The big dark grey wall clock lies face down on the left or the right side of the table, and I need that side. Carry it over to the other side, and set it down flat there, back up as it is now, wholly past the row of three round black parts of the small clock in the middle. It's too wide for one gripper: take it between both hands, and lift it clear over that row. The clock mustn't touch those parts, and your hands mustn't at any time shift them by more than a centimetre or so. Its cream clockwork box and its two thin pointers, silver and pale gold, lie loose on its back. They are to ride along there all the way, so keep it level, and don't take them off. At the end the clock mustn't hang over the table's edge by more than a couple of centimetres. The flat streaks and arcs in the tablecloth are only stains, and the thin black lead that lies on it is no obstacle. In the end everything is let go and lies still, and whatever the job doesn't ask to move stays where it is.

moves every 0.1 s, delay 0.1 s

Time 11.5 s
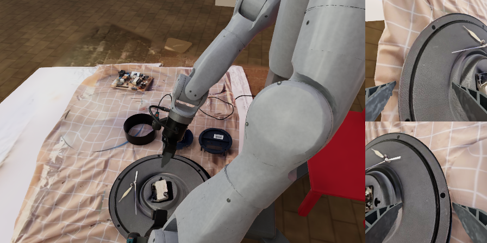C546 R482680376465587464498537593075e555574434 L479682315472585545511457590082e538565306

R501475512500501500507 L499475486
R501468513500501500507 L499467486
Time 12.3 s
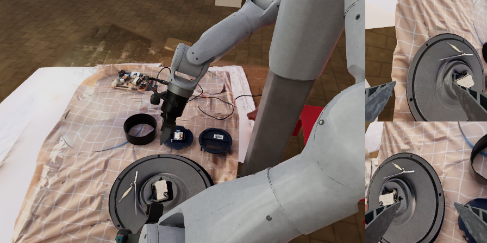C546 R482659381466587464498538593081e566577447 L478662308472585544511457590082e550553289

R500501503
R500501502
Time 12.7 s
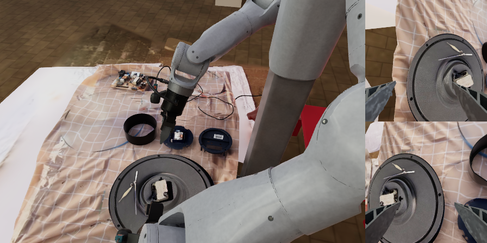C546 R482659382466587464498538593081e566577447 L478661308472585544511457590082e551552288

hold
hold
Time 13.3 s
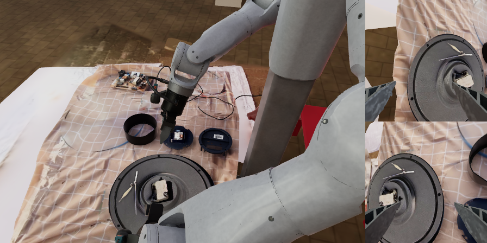C546 R482659382466587464498537593081e566577447 L478661307472585544511457590082e551552288

hold
hold
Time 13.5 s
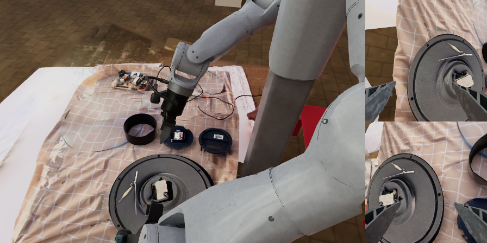C546 R482659382466587464498537593081e566577447 L478661307472585544511457590082e551552288

hold
hold
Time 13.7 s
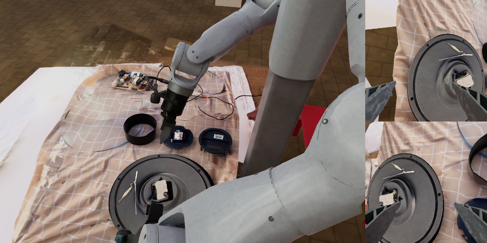C546 R482659382466587464498537593081e566577447 L478661307472585544511457590082e551552288

hold
hold
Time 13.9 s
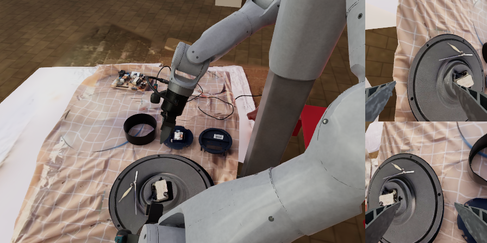C546 R482659382466587464498537593081e566577447 L478661307472585544511457590082e551552288

done
